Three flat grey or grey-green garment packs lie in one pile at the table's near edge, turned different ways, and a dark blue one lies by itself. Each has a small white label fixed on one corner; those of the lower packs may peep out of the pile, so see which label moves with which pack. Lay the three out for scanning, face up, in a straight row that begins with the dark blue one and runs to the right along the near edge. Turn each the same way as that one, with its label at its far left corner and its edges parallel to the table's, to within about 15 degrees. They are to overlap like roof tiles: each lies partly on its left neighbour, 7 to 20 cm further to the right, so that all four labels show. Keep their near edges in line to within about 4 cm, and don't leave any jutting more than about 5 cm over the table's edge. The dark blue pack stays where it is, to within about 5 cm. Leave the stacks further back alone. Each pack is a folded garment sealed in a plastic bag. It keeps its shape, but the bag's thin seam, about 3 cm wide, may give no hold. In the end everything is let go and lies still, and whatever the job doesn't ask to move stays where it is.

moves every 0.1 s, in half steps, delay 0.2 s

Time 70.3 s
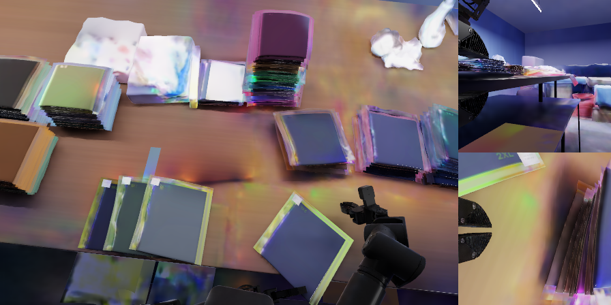C562 R632818354481583553595501532016e605699282 L585835270598500518500600500040e452790238

R537448515502500500540 L498502500500500500466e495498516
R535458514502502498540 L500500500500500500476e495498518
R525470510502500498540 L500500498502502500492
R520476505500500500531 L498500500500500500492
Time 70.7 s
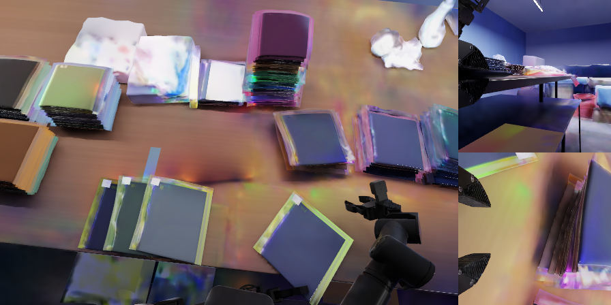C562 R640808357482582554595500531074e608696279 L586835270598501518499600500009e453789240

R518480505502502500519 L494478502500498500492
R508490503502500500508 L492462501
R504496502 L494456500
R504498502 L498474500e483498515
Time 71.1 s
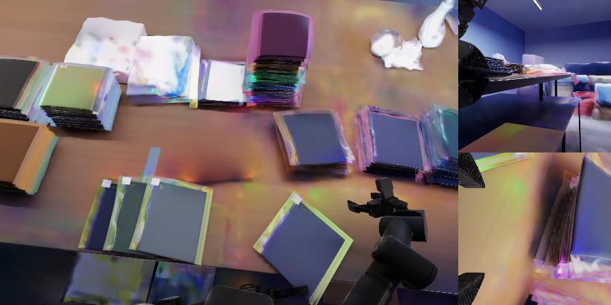C562 R642806357482582554595501531106e608695279 L585832270598501518499600500009e451789241

L496478500e485498519
L496480496
L498478498
L498482500
